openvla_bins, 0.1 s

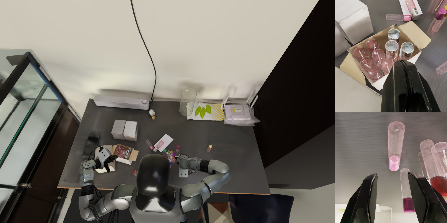R 87 285 1064, 2 16 99, -100 -3 2, 32. L -289 256 995, 65 -12 75, 62 65 -44, 0. Camera 1103, 1 -56 -83

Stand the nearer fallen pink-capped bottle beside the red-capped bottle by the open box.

128 130 131 128 128 128 98 128 128 128 128 128 128 0
